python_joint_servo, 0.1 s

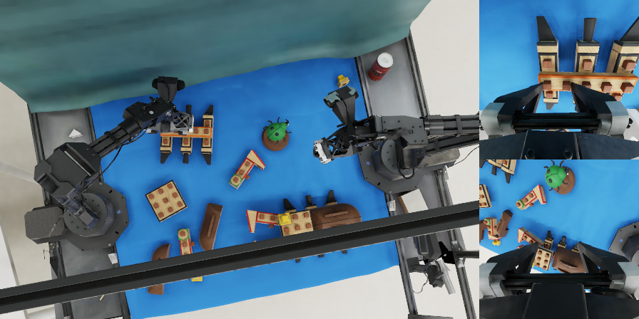R joints -8 -36 29 0 75 78, 24 -223 269, 6 31 -95, 24 -93 -29, 66. L joints 38 9 24 0 58 -39, 214 195 72, 1 6 -100, -22 -97 -6, 45. Camera -193 47 1399, 20 -3 -98, -18 -98 0
right.servo_j([-0.146, -0.621, 0.498, -0.004, 1.308, 1.360])
right.gripper.move(0.066)
left.servo_j([0.665, 0.158, 0.425, 0.002, 1.020, -0.681])
left.gripper.move(0.045)

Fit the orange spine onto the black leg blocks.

right.servo_j([-0.146, -0.609, 0.499, -0.003, 1.313, 1.361])
left.servo_j([0.676, 0.153, 0.422, -0.001, 1.000, -0.670])
left.gripper.move(0.000)
